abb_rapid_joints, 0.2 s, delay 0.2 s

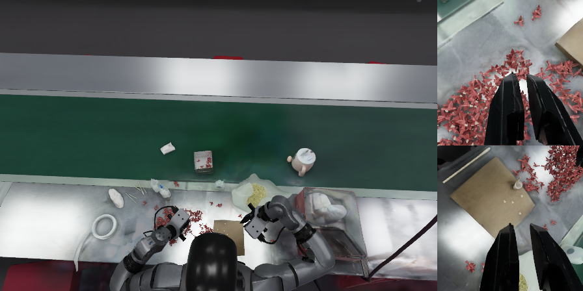R joints -43 -72 25 -24 24 -11 82, 185 -88 156, -19 57 -80, 61 71 36, 14. L joints 6 58 23 -58 -73 74 5, 202 131 86, 57 -43 -70, -63 -77 -3, 9. Camera 17 -5 1030, 49 3 -87, 6 -100 0
T_ROB_R: MoveAbsJ [-43.1,-71.9,24.9,-24.0,23.9,-11.1,82.3], vmax, fine, tool0;
T_ROB_R: g_MoveTo 14.0;
T_ROB_L: MoveAbsJ [6.4,58.2,22.7,-58.5,-73.0,73.8,5.0], vmax, fine, tool0;
T_ROB_L: g_MoveTo 8.8;

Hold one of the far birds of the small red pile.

T_ROB_R: MoveAbsJ [-72.3,-48.8,59.9,-6.7,9.0,-16.9,92.0], vmax, fine, tool0;
T_ROB_R: g_MoveTo 12.8;
T_ROB_L: MoveAbsJ [-17.7,65.9,-8.1,-51.0,-98.5,75.4,33.2], vmax, fine, tool0;
